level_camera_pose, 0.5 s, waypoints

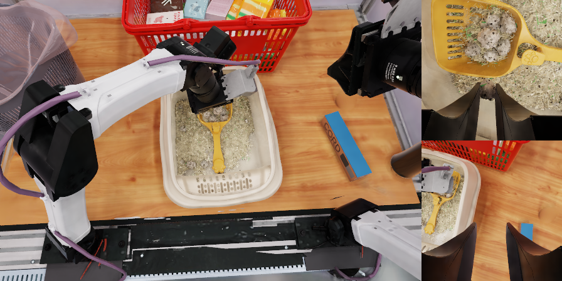R 220 366 287, -31 52 80, 93 0 36, 31. L -20 623 358, 26 94 21, 22 16 -96, 19. Camera 717, 0 92 39, 100 0 0
R555592322469552580593500536031 L495656340526594521522516404019

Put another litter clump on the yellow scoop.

L500662345538588528511525404000
